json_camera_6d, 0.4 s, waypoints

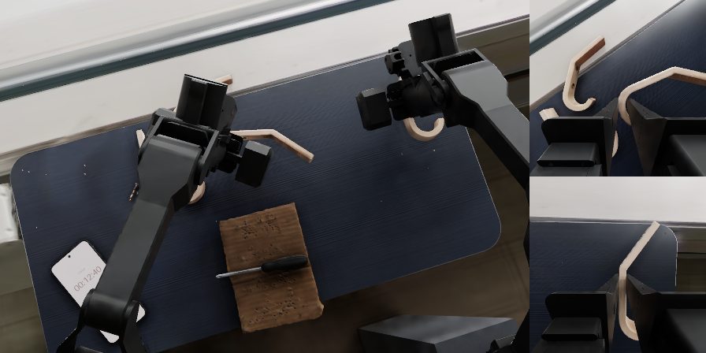R 233 -131 917, -9 -9 99, 96 -28 6, 7. L -73 -54 876, 16 -16 97, 93 35 -9, 10. Camera 904, 0 -24 -97
{"right": {"position": [0.233, -0.131, 0.917], "rotation": [-0.272, -0.956, -0.111, 0.958, -0.280, 0.064], "gripper": 0.007}, "left": {"position": [-0.073, -0.054, 0.876], "rotation": [0.326, -0.923, -0.203, 0.932, 0.350, -0.095], "gripper": 0.010}}

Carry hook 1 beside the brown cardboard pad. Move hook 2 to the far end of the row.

{"right": {"position": [0.233, -0.131, 0.917], "rotation": [-0.273, -0.956, -0.111, 0.958, -0.281, 0.064], "gripper": 0.000}, "left": {"position": [-0.048, -0.051, 0.877], "rotation": [0.384, -0.899, -0.209, 0.905, 0.412, -0.110], "gripper": 0.000}}
